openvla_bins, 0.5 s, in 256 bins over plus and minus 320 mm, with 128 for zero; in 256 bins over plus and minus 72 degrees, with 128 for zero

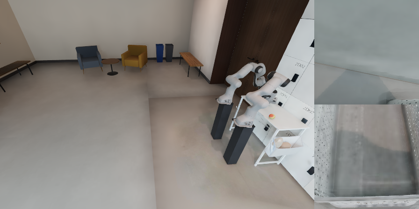R 1582 -27 2108, 24 52 82, 83 32 -45, 40. L 1730 -173 2321, 33 94 11, 19 4 -98, 5. Camera 1206, 0 -83 -56

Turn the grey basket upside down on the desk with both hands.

132 125 133 128 128 128 136 126 132 122 128 128 128 22
